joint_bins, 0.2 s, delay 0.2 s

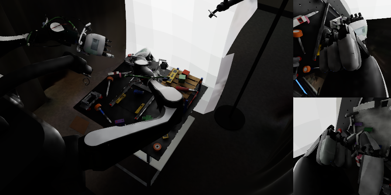R joints -14 -96 86 -80 -19 -10, 571 23 79, 7 15 -99, -80 -58 -15, 5, tips 37 86 66, 37 56 71, 23 74 6, 39 72 -7, 54 70 -19. L joints 9 -39 65 112 -41 8, 484 243 165, 12 5 -99, 31 -95 0, 95, tips 29 -133 76, 32 -13 81, 19 -74 13, 34 -73 -1, 48 -73 -14. Camera -164 -429 899, 55 34 -77, 53 -85 0

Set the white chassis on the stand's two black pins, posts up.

129 132 132 94 159 148 0 128 128 128 128 128 128 128 128 128 128 128 128 128 128 128 128 128 128 128 128 128 255 128 128 128 128 128 128 128 128 128 128 128 128 128 128 128
